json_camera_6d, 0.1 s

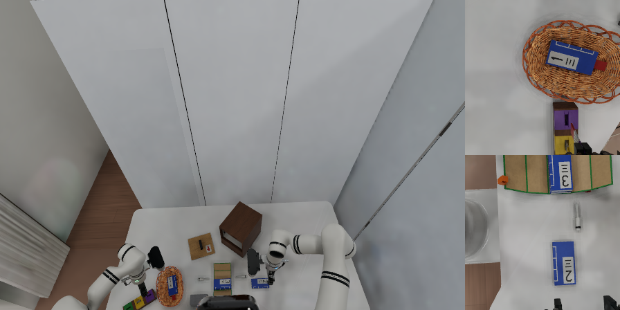R 163 533 1059, 1 68 73, -3 -73 68, 54. L -388 589 1032, -11 75 65, 53 60 -60, 2. Camera 1271, -3 -69 -72
{"right": {"position": [0.163, 0.533, 1.059], "rotation": [-0.999, 0.034, -0.012, -0.033, -0.734, 0.679], "gripper": 0.054}, "left": {"position": [-0.388, 0.589, 1.032], "rotation": [0.839, -0.282, 0.464, 0.532, 0.599, -0.598], "gripper": 0.002}}

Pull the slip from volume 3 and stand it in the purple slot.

{"right": {"position": [0.167, 0.543, 1.062], "rotation": [-0.999, 0.039, -0.007, -0.033, -0.724, 0.689], "gripper": 0.055}, "left": {"position": [-0.389, 0.594, 1.039], "rotation": [0.839, -0.284, 0.464, 0.533, 0.601, -0.596], "gripper": 0.000}}
